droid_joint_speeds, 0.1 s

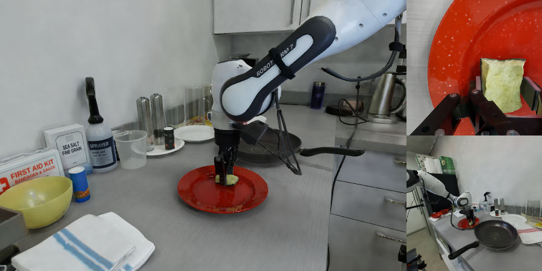R joints 12 39 -14 -95 11 133 -10, 686 -8 21, 0 1 -100, -5 100 1, 47. Camera 422 594 387, 47 -82 -33, -87 -49 -2

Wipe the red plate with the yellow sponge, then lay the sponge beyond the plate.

[0.12, 0.00, 0.02, 0.01, -0.01, 0.00, 0.16, 0.91]
